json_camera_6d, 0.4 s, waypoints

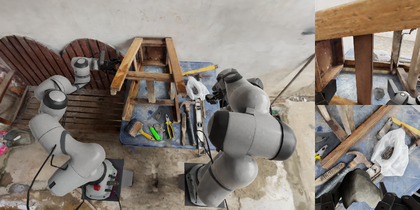R 352 -51 1110, -36 12 93, 65 -68 34, 67. L -251 -282 1257, 98 5 20, 6 86 -51, 88. Camera 1244, -1 -40 -92
{"right": {"position": [0.352, -0.051, 1.110], "rotation": [-0.675, -0.719, -0.165, 0.646, -0.684, 0.339], "gripper": 0.067}, "left": {"position": [-0.251, -0.282, 1.257], "rotation": [0.198, -0.507, -0.839, 0.062, 0.861, -0.505], "gripper": 0.088}}

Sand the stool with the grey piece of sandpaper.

{"right": {"position": [0.390, -0.024, 1.165], "rotation": [-0.765, -0.613, -0.199, 0.524, -0.771, 0.361], "gripper": 0.027}, "left": {"position": [-0.251, -0.283, 1.256], "rotation": [0.195, -0.507, -0.840, 0.062, 0.861, -0.506], "gripper": 0.088}}
